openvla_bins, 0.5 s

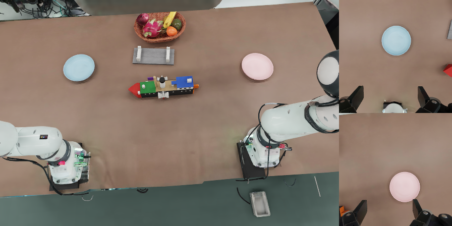R 486 -512 866, 3 24 97, 100 3 -4, 74. L -546 -401 784, -6 40 91, 99 -7 10, 85. Camera 1121, -1 -34 -94

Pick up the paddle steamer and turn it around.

90 151 144 119 136 154 222 128 128 128 128 128 128 255
